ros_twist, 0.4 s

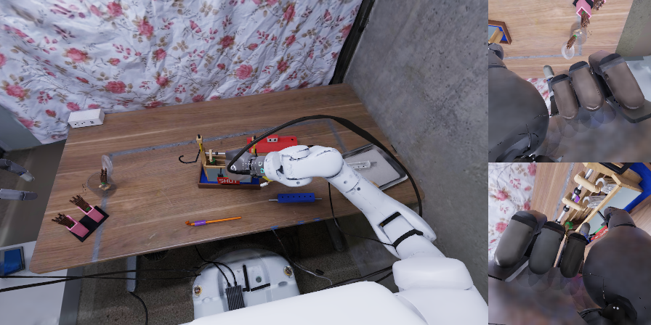R 487 -38 187, 63 -24 -74, -41 -91 -6, 27, tips -45 -137 236, -45 -174 240, -20 -140 138, -1 -141 133, 16 -150 128. L 360 444 424, -8 -37 -93, 81 52 -27, 60, tips -91 129 214, -93 203 219, -43 153 124, -25 150 119, -9 162 112. Camera 41 38 878, 56 -10 -83, -18 -98 0

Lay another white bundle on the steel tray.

right_twist: {linear: {x: 0.041, y: 0.037, z: -0.014}, angular: {x: -0.11, y: -0.03, z: 0.09}}
right_gripper: {position: 0.026}
right_thumb: {thumb_x: 0.000, thumb_y: 0.000, thumb_z: 0.000}
right_index: {index_x: 0.000, index_y: 0.000, index_z: 0.000}
right_middle: {middle_x: 0.000, middle_y: 0.000, middle_z: 0.000}
right_ring: {ring_x: 0.000, ring_y: 0.000, ring_z: 0.000}
right_little: {little_x: 0.000, little_y: 0.000, little_z: 0.000}
left_twist: {linear: {x: 0.000, y: 0.000, z: 0.000}, angular: {x: 0.00, y: 0.00, z: 0.00}}
left_gripper: {position: 0.059}
left_thumb: {thumb_x: 0.000, thumb_y: 0.000, thumb_z: 0.000}
left_index: {index_x: 0.000, index_y: 0.000, index_z: 0.000}
left_middle: {middle_x: 0.000, middle_y: 0.000, middle_z: 0.000}
left_ring: {ring_x: 0.000, ring_y: 0.000, ring_z: 0.000}
left_little: {little_x: 0.000, little_y: 0.000, little_z: 0.000}
